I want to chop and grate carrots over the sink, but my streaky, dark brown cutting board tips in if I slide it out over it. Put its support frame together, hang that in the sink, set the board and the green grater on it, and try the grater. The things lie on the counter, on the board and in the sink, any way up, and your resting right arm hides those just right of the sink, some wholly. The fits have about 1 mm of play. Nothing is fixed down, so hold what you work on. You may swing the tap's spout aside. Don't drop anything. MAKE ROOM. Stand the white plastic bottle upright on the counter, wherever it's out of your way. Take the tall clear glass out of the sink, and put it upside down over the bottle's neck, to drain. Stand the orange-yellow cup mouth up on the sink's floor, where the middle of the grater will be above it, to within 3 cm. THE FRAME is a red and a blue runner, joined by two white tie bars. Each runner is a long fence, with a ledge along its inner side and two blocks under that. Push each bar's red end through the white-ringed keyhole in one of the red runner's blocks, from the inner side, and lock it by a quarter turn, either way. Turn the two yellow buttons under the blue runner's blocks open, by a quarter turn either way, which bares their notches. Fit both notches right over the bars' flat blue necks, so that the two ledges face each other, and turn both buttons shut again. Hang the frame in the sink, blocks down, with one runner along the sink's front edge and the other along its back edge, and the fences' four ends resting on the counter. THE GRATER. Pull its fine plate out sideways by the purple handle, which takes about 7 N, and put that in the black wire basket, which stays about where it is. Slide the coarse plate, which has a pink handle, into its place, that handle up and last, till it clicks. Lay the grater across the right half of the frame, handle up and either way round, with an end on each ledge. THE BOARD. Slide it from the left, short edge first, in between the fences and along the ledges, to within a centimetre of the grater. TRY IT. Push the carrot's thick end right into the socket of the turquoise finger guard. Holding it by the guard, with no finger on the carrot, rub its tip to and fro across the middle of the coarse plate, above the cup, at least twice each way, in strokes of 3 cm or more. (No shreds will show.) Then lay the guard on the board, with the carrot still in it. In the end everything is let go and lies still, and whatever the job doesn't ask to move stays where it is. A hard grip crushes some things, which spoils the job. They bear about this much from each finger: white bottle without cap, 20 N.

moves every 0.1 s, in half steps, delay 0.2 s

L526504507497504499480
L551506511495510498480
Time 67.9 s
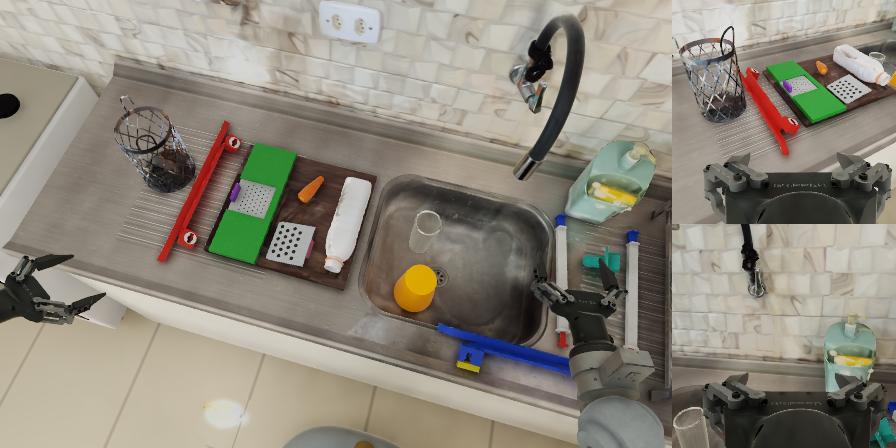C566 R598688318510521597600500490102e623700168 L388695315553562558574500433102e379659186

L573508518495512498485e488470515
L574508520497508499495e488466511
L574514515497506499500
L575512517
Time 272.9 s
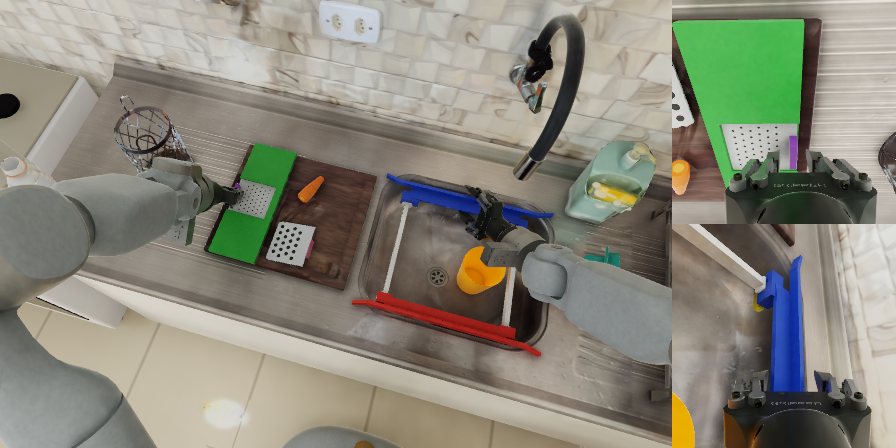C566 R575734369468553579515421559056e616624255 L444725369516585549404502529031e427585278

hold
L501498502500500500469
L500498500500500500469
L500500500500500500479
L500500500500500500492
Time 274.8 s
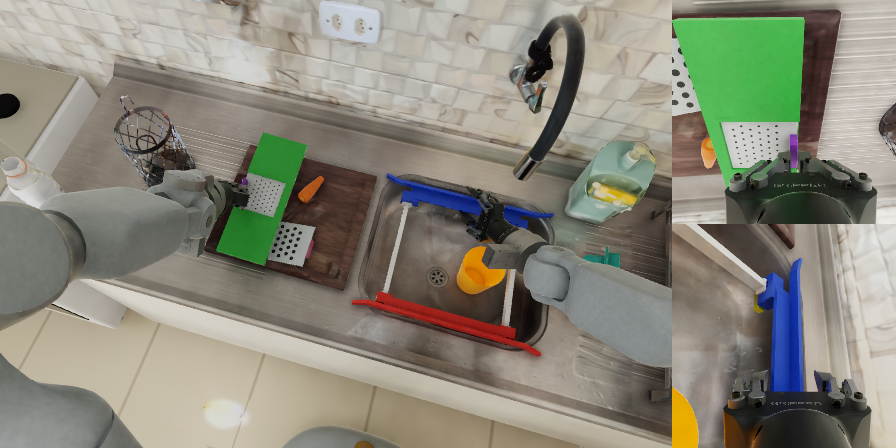C566 R575732367468553579515421559056e617622254 L452712365514579560405495530009e429575270

R512484476 L575466471519502501491
R507490483 L551478477512502501491
R509486482492500502500e518484479 L547484477508498503491
R512480476488502502500e520474474 L555476480514496504491
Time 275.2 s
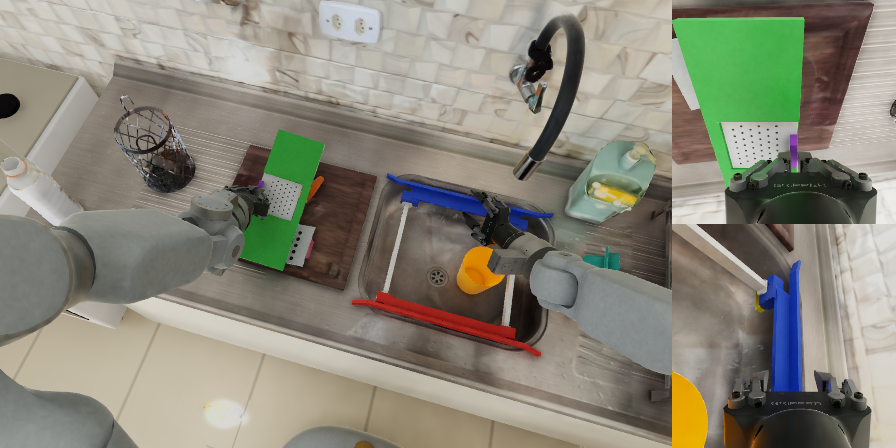C566 R577730364468553579515421559056e619619252 L462707361512573568405489529009e432572267

R516466478488502502500 L579474474514500501491
R505478484492500502500 L551490477507498501491
R508482489492502502500 L551494482505498502491
R509488482486502503500 L560490484508494503491
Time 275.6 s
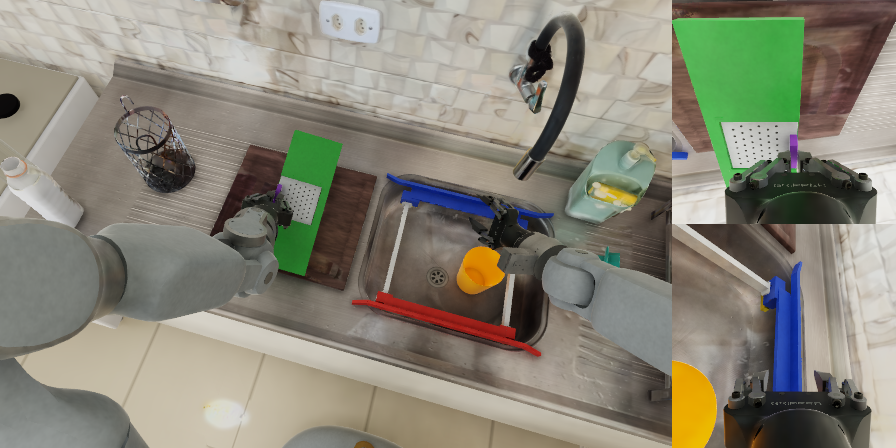C566 R579727359469559574515426565056e622615248 L471704357509567573404485525009e437571268

R512478485485502501500 L582488479510496502491e534512525
R509482491491500500500 L553494485505498502491e510514519
R506486494491500500500 L554500487502496499491
R506490490486502503500 L560502489504492498491
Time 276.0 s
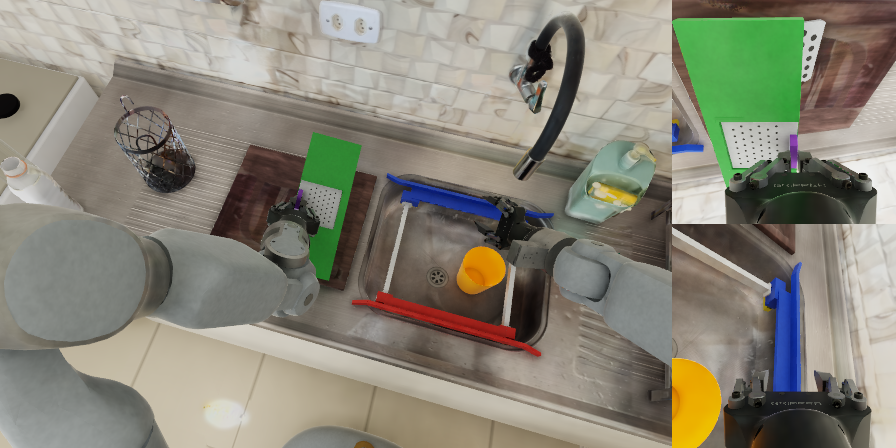C566 R580723356469565569517432571056e622610245 L483702353504564577404482520009e445572272

R510482497485502501500 L584500487505496497491
R507484501491502500500 L554498494e509526529
R505484502492502502500 L554502496502498499491e499534532
R504488495488502502500 L560508493499492498491
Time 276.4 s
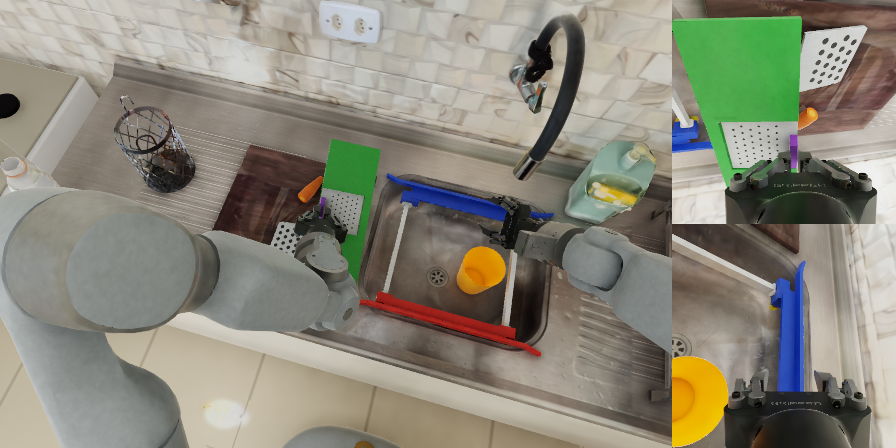C566 R582722354468571563518439577056e622607244 L495703350501562578403482515009e452575276

R509482500487502500500 L583508490499496498491
R504484503491500500500 L558500499e514530527
R506482499488502502500 L554504499498498496491e501538531
R507482492480502501500 L560512493494494497491
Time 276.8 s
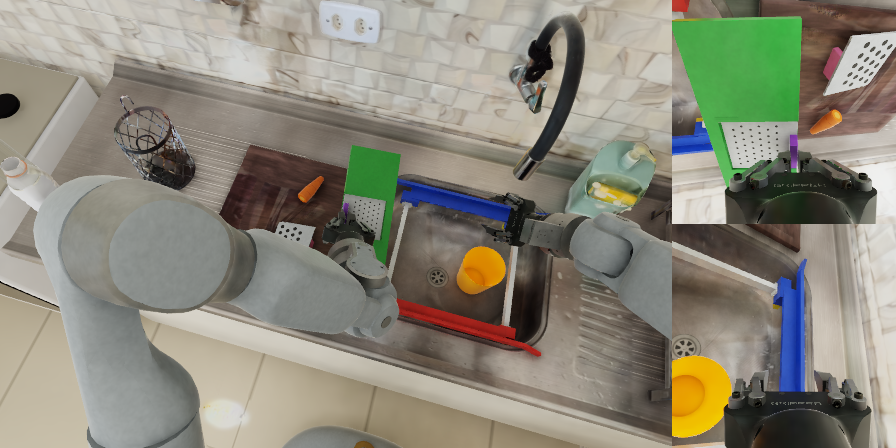C566 R583720352469576557519446582056e621605244 L505705348498563577402482512009e457580281

R511472499479502502500 L581510491495496496491
R506478503488502502500e497500504 L555502498e511536526
R509480504487504500500e497502504 L551504498498500496491e499542528
R505484493479504502500 L560512493493498495491
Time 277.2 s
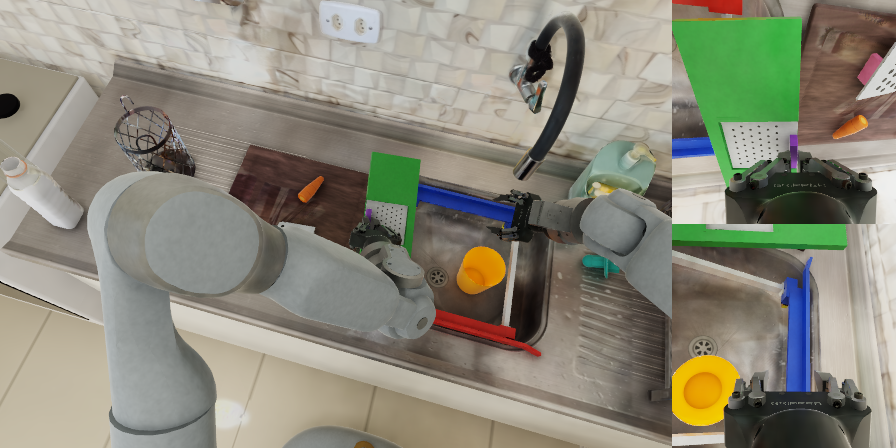C566 R584716350468583546521459589056e618602245 L518707346497566575402484510009e461587287

R507478496479502502500 L580512489493500495491
R507484501488502502500 L554502496
R507486501487502500500 L552504495495502496491e504538520
R504488491479502502500 L561508491491502496491e503546523
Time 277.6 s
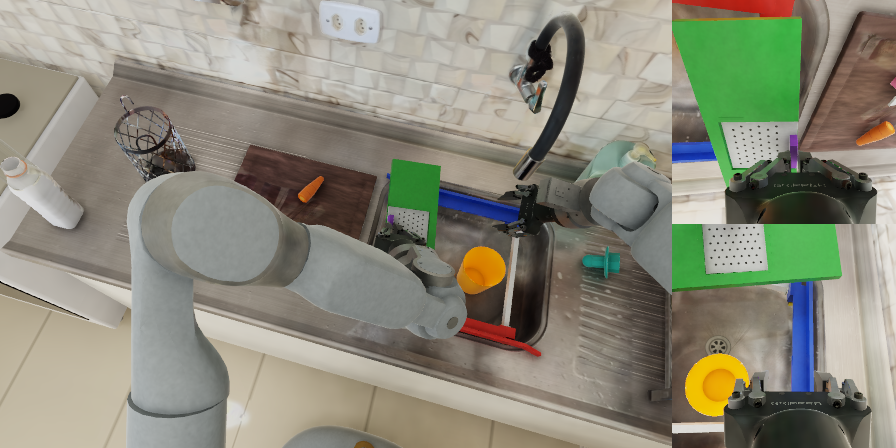C566 R585713348468588535522471593056e616602246 L529710344498569572401486510009e465594291

R507480496478504500500 L577512487487502493491
R507486501487504500500 L554502494495502496491
R504490503491502500500 L553502493495504496491
R504494495488502502500 L563508487491506496491e514534513
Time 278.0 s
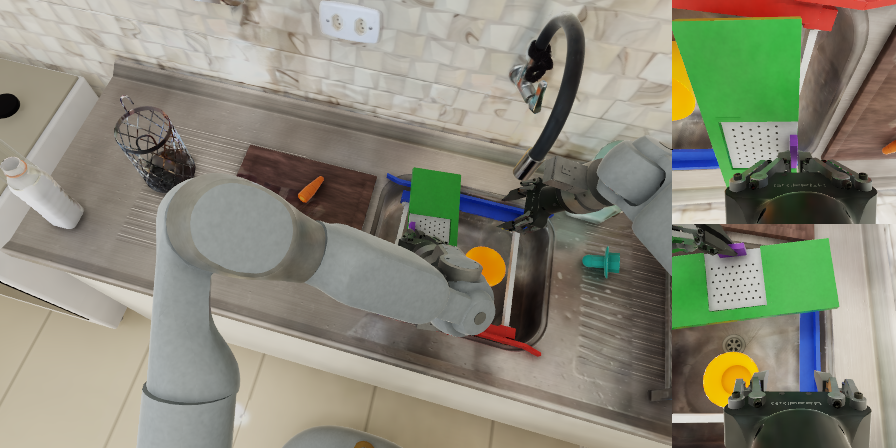C566 R586709346468592523524484596056e613603250 L540713341500574567401489512009e468601294

R505492497485502501500e493522517 L579508483487508493491e516542517
R505494502491502500500e499520512 L553502493493504495491
R498494505495502503500 L550504492493506495491
R499496498494500501500 L561510486490508494491
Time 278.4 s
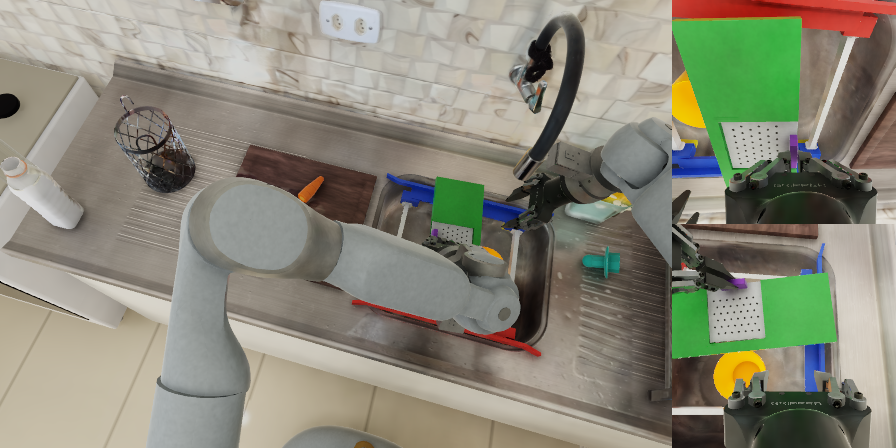C566 R587708345468594515525493597056e610605252 L551715337505578562402492517009e471607296

R500496500494500501500 L566510483490508494491e513538511
L553504490493506495491e507538512
R501500502496502502500 L541508492493506495491
R501500497 L532508497495506496491
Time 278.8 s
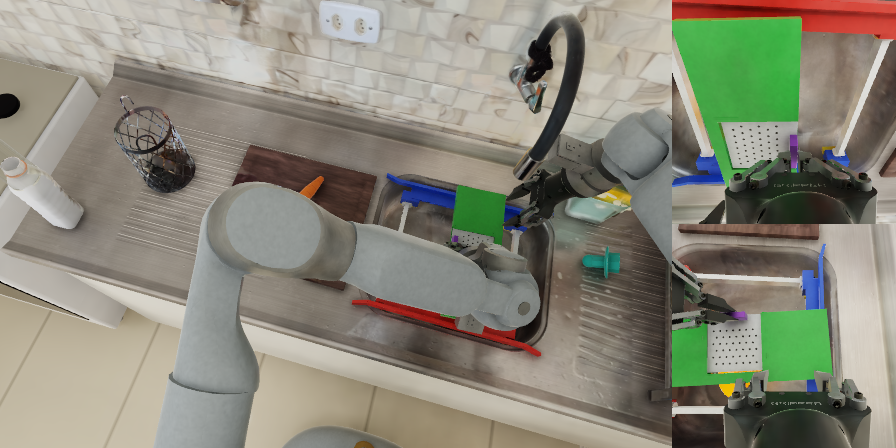C566 R587706345468594512525497597056e609606254 L562717334510582556403497523009e474611297

R502500499496500500500 L528510494495504496491
R499500498e506514503 L524508494496504497491e501528506
R501500502e507514501 L520504496e497530508
R496498500 L515502499498502496491
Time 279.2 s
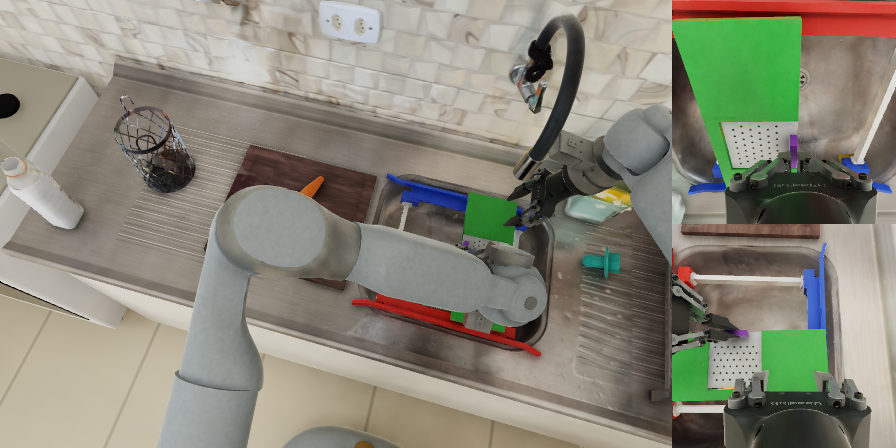C566 R588706345468594509525499597056e609607255 L568720332514584552403500526009e475616298

R500498500498502501500 L514502501
L514502501499502498491
R500498500498500501500 L515502499497502499491
L515500499e498522505
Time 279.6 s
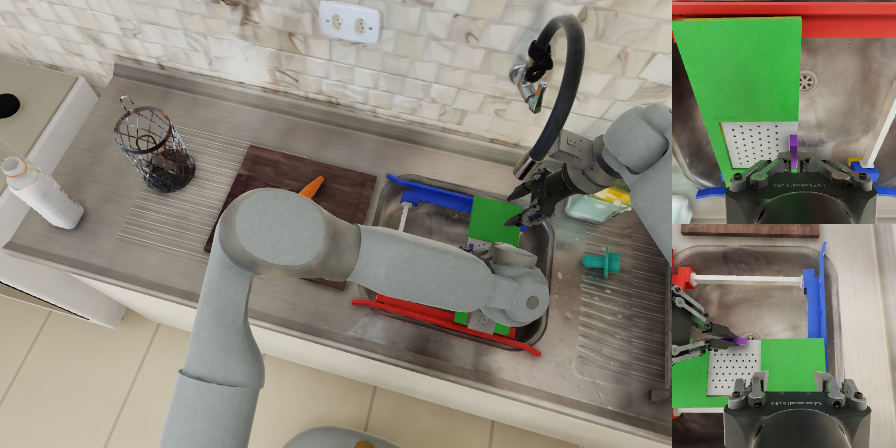C566 R588706345467594509526500597056e609608255 L570721331515585551404501527009e475619299

L512498501e496520505
L506498499
L502494504
L502494504
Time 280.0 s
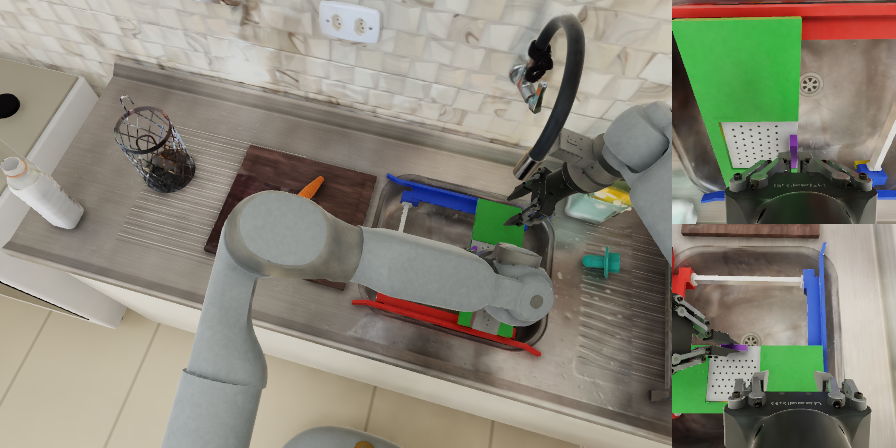C566 R588706345467594508526500597056e609609255 L572722330516586549404501528009e476623300

L502496504
L502498504
hold
hold
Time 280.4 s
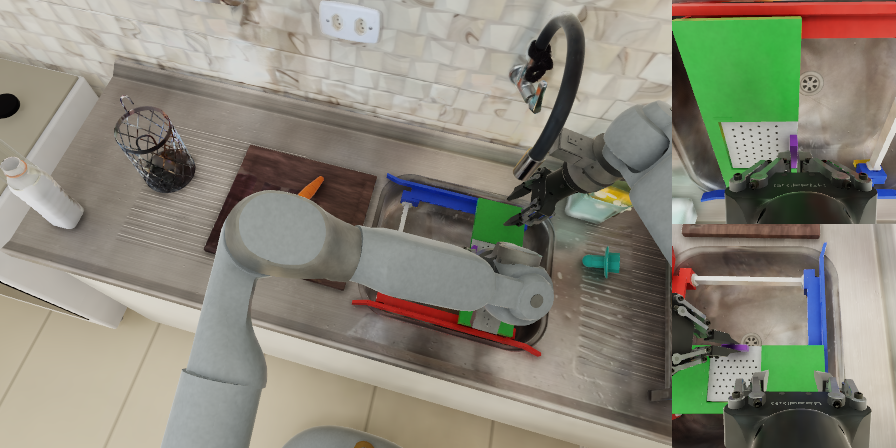C566 R587706345467594508526501597056e609609255 L572722331516585550404501528009e475623300

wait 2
L496500500
L491502500500502500491
L488504499
L490510498
L495514498
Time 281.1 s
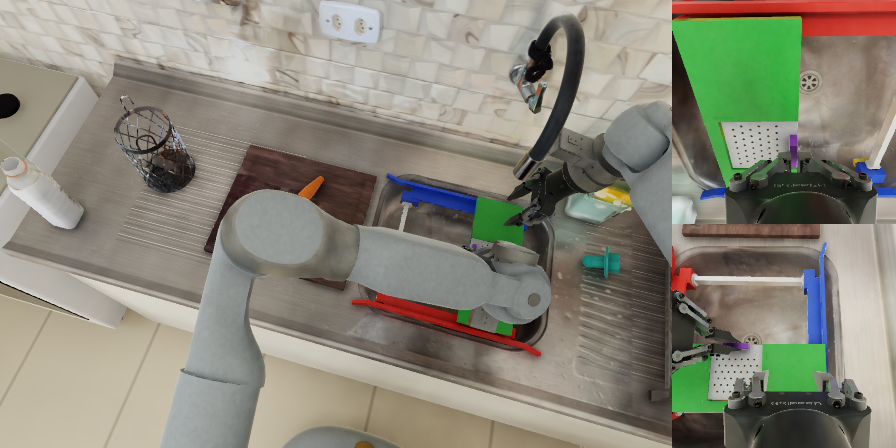C566 R588706345467594508526501597056e609609255 L571721331516585550404502528009e475623300

L497516499e497520504
L497518499e497522504
L496516497
L497512499
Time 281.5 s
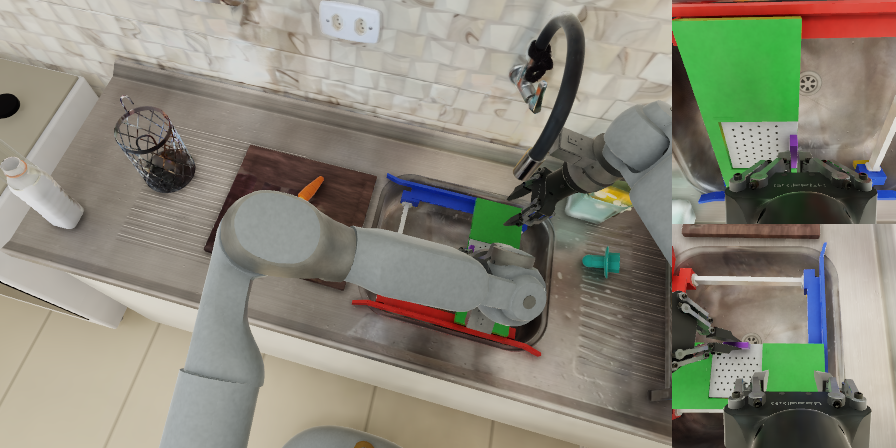C566 R588706345467594508526501597056e609609255 L571723331517585550404501529009e474624301

L497514499
L497516499
L497516499
L498516501
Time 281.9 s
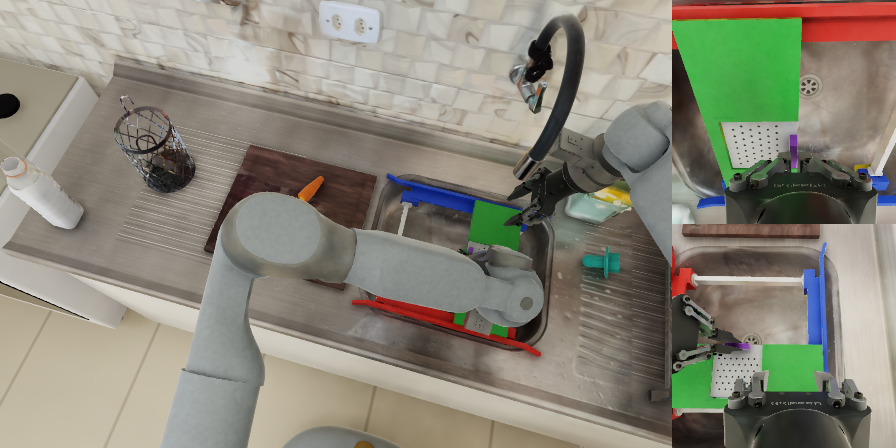C566 R588706345467594508526501597056e609609255 L571725331517585550404502529009e474626301

L499516498
L499516498
L499512498
L499508498
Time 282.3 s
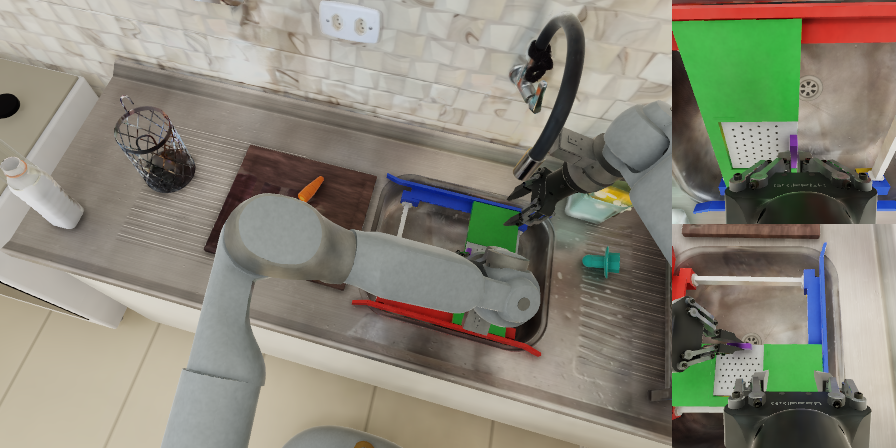C566 R588706345467594508526501597056e609609255 L571728331517585550404502529009e474627301

L497506499
L496506497
L496506497
L496506497
L498506496
L498504496
L499504498
L499504498
L498504496
L499504498
L499502498
hold
L500500500
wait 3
L500500500500500500520
L500500500500500500520
L500498500500500500517
L502498499500500500506
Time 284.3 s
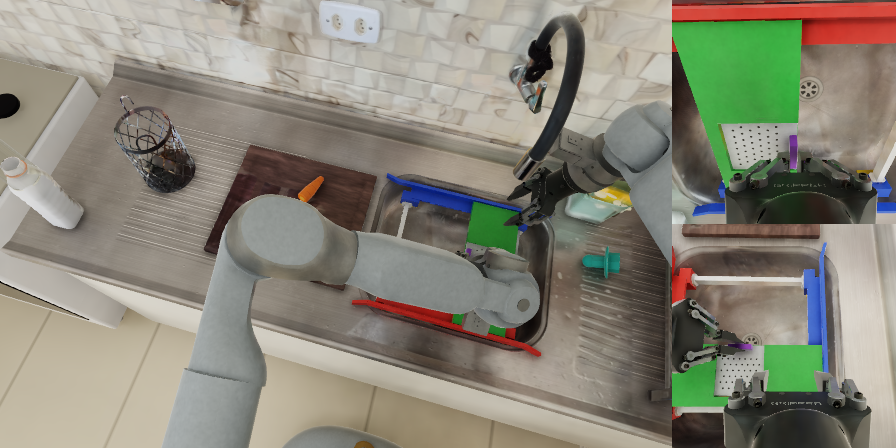C566 R588706345467594508526501597056e609609255 L570729331516585550404501529016e475628301

hold
hold
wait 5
R500500500498500501540 L499476498498500496532
R500500500498500501540 L497452495495498496532
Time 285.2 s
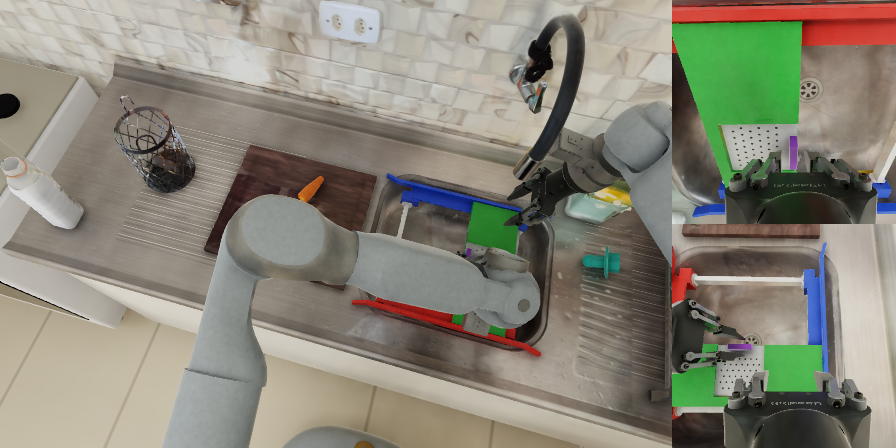C566 R588706345467594508526501597056e609609255 L571729331516585550404501529027e474627301

R498500501500500500535 L493454499485496485523
R497500499500500500516 L493474499475494479507
R497500499500500500506 L483492507473490478500
L492498502472492476500
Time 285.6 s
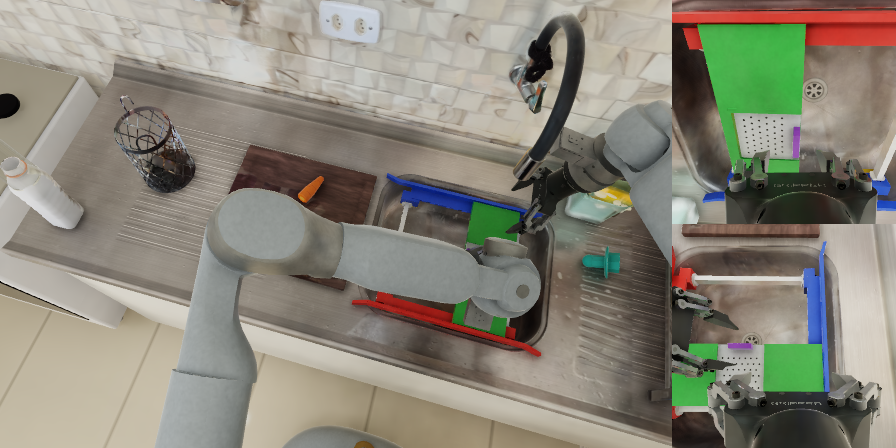C566 R588706345467594508526501597098e609609255 L570722330521588543404510527058e468626301

L484502504470490477500
L483500507471488479500
L483498507471488479500
L482498505469488480500
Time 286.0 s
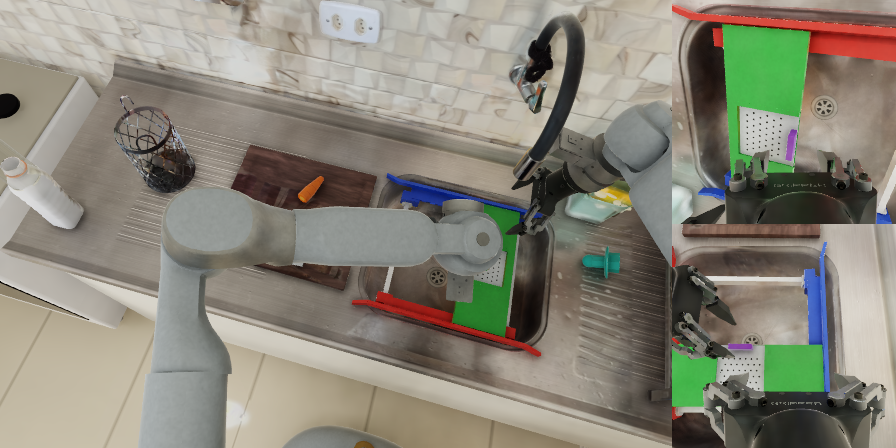C566 R588706345467594508526501597101e609609255 L568721329534591525406530517058e454630302

L479500507470486482500e453504493
Re508508498 L480498506472486481500e458498493
Re508508498 L477498508473486483500
L477502508471484484500
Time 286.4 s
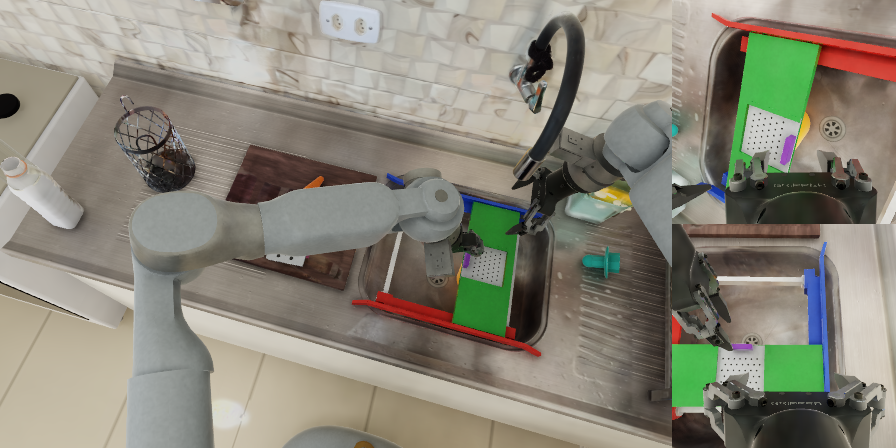C566 R588706345467594508526501596101e609609255 L566720328546589507411546501058e444634302

R501504497 L480502504469484485500
R504502498 L480500506469484485500e472502494
L482500505470482486500e477496494
L479506507471482488500
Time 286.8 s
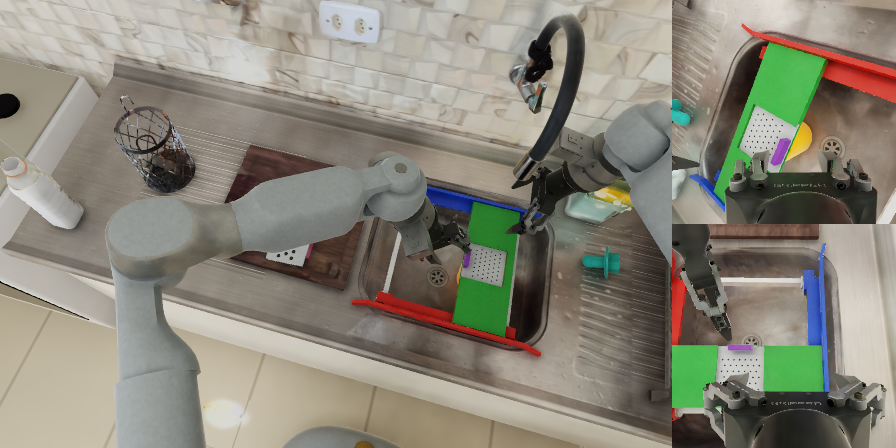C566 R587706345467594508526501596101e610610255 L563719327556582493418554481058e436637300

L484506504470482486500
L486508503469480489500e484506495
L492504502469480489500e492496497
L491506505472482490500
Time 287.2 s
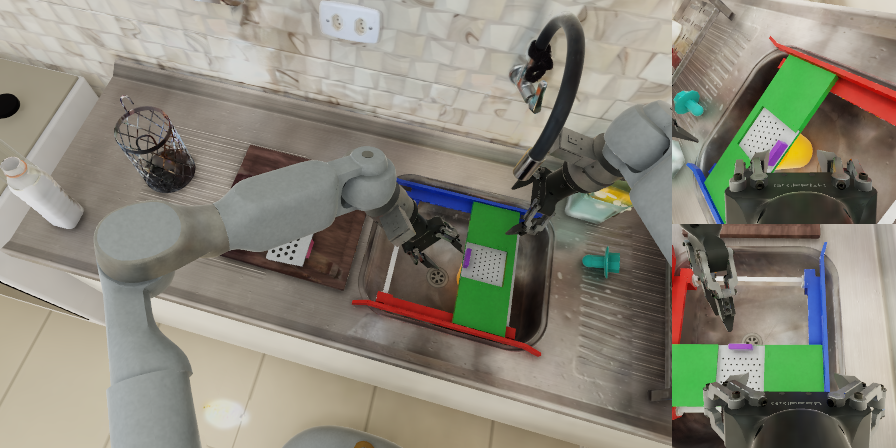C566 R588706345467594508526501597101e610610255 L560719327566573482427555459058e432639299

L491510505471480493500
L494510501469480494500
L499504503469478494500e500498500
L500506504469478494500e503490501
